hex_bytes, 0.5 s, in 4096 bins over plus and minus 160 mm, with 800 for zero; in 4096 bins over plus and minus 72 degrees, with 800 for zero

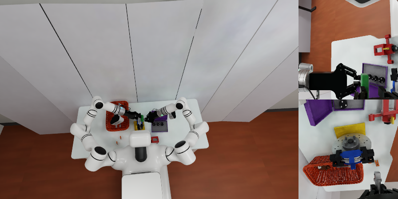R -24 1135 477, -70 71 -5, 6 -1 -100, 10. L -84 1091 477, 72 70 1, -70 72 -5, 30. Camera 1420, 0 87 50, 100 0 0

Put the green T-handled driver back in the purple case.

AA57CE8A37A38EB42CFFF8057FB7F3800800800869
